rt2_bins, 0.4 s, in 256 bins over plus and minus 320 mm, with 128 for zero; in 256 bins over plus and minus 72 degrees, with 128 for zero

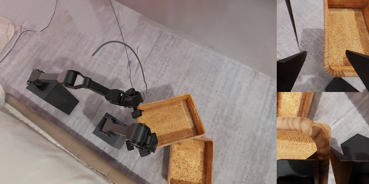R 55 -449 289, 13 -14 -98, -72 67 -19, 9. L 238 -306 342, 41 -44 -80, -67 -74 7, 86. Camera -41 -469 1539, 27 17 -95, 54 -84 0

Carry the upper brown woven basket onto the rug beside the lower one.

0 128 128 128 128 128 128 255 131 125 123 128 128 127 113
